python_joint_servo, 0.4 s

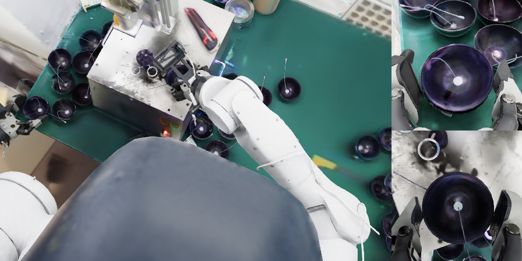R joints -27 -79 22 -92 -37 1 59, 410 172 217, 24 67 -70, 94 -34 0, 80. L joints 127 -45 -102 -54 73 -38 60, 176 569 50, 92 -25 -30, -27 -96 0, 82. Camera 169 8 978, 17 8 -98, 44 -90 0
right.servo_j([-0.480, -1.386, 0.376, -1.600, -0.640, 0.014, 1.028])
right.gripper.move(0.080)
left.servo_j([2.221, -0.793, -1.776, -0.951, 1.281, -0.661, 1.048])
left.gripper.move(0.082)

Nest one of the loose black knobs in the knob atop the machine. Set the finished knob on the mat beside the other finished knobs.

right.servo_j([-0.494, -1.388, 0.382, -1.593, -0.655, 0.004, 1.027])
right.gripper.move(0.097)
left.servo_j([2.210, -0.801, -1.769, -0.942, 1.281, -0.657, 1.043])
left.gripper.move(0.097)
